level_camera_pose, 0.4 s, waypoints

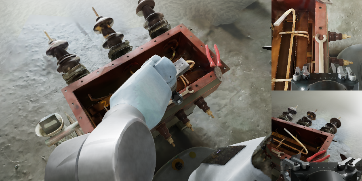R 459 587 486, -71 57 41, 50 1 87, 104. L 141 762 330, 30 94 16, 55 -3 -84, 57. Camera 1461, -2 90 43, 100 3 0
R615647371429557541550501587104 L535690332530594516555497416057

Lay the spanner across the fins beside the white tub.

L537695333530594517555497417052
